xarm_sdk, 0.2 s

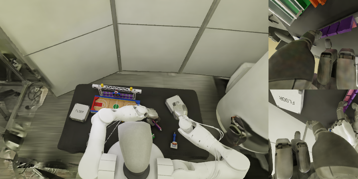R 467 -282 217, 50 -6 -86, -86 9 -51, 28, tips -50 -72 197, -46 -106 197, -28 -73 99, -8 -77 94, 10 -84 84. L 407 -151 51, -24 -24 -94, 70 -71 1, 17, tips -47 80 192, -45 103 189, -28 77 99, -7 79 94, 11 85 83. Camera -85 15 1320, 54 2 -84, 7 -100 2
right.set_servo_cartesian([466.6, -281.9, 216.7, -149.6, -0.4, -96.0])
right.set_gripper_position(249)
right.move_thumb(-49.6, -71.9, 197.0)
right.move_index(-45.7, -106.4, 196.8)
right.move_middle(-28.3, -73.2, 99.3)
right.move_ring(-8.2, -77.0, 94.2)
right.move_little(10.2, -84.5, 84.1)
left.set_servo_cartesian([407.5, -151.1, 50.9, 179.6, 20.0, 44.3])
left.set_gripper_position(149)
left.move_thumb(-46.9, 79.6, 191.7)
left.move_index(-45.2, 103.4, 189.3)
left.move_middle(-28.2, 76.6, 99.1)
left.move_ring(-7.4, 79.0, 94.0)
left.move_little(11.2, 85.4, 83.4)

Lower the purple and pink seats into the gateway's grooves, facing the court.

right.set_servo_cartesian([466.5, -282.0, 216.7, -149.6, -0.4, -96.0])
right.set_gripper_position(259)
right.move_thumb(-49.7, -72.2, 197.0)
right.move_index(-45.5, -105.8, 196.6)
right.move_ring(-8.3, -77.1, 94.1)
left.set_servo_cartesian([403.5, -154.2, 40.1, 179.5, 20.1, 44.1])
left.set_gripper_position(170)
left.move_thumb(-47.0, 79.4, 191.8)
left.move_index(-45.2, 103.6, 189.4)
left.move_middle(-28.2, 76.7, 99.1)
left.move_ring(-7.5, 79.2, 93.9)
